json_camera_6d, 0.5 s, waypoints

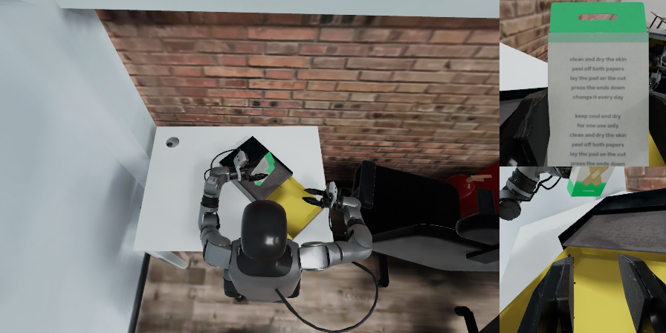R 219 110 1046, -96 -23 17, 28 -72 63, 33. L 50 10 1029, 97 -14 20, 25 67 -70, 64. Camera 1103, -1 -46 -89
{"right": {"position": [0.219, 0.110, 1.046], "rotation": [0.024, -0.653, -0.757, 0.283, -0.722, 0.631], "gripper": 0.033}, "left": {"position": [0.050, 0.010, 1.029], "rotation": [0.036, -0.731, -0.682, 0.246, 0.668, -0.702], "gripper": 0.064}}

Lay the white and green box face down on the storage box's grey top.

{"right": {"position": [0.251, 0.131, 1.053], "rotation": [-0.117, -0.649, -0.751, 0.349, -0.735, 0.581], "gripper": 0.016}, "left": {"position": [0.048, 0.011, 1.040], "rotation": [0.156, -0.736, -0.659, 0.315, 0.670, -0.673], "gripper": 0.057}}
